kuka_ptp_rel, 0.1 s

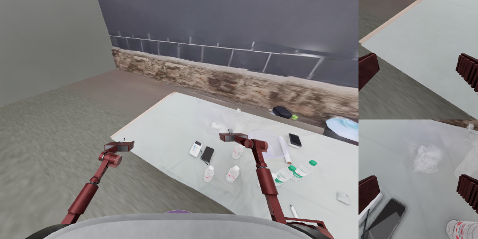R joints 116 -77 -88 -77 17 51 -7, 693 -383 229, 79 2 -61, 2 -100 0, 92. L joints 74 89 -78 -82 9 45 -16, 641 412 190, 80 1 -60, 0 -100 -1, 92. Base. Head 0 41. Camera 57 0 934, 76 0 -65, 0 -100 0

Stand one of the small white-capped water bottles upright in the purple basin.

SET_base({forward 5.1, left -0.1, turn_left 0.48})
